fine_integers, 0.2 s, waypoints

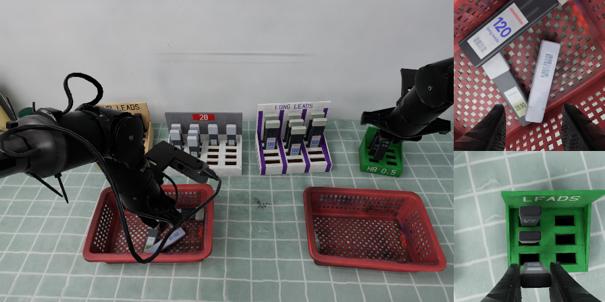R 464 -300 116, 42 -12 -90, -23 -97 2, 17. L 294 157 92, 6 -5 -100, -59 -81 0, 33. Camera 18 26 553, 68 1 -73, 0 -100 -2
46402,-29995,11583,29724,-3363,6835,1709,29428,15731,9164,29639,-9610,1159,3296

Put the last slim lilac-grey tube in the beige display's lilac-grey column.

46955,-29915,10994,29729,-3558,7041,0,28961,14283,7456,28253,-13013,1963,3186
